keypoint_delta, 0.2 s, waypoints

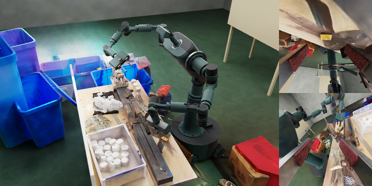R -86 913 1681, 68 30 -66, -71 50 -50, 50. L 151 1160 1227, 27 91 31, -75 0 66, 66. Camera 1268, 0 56 83, 100 0 0

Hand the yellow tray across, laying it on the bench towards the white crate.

done
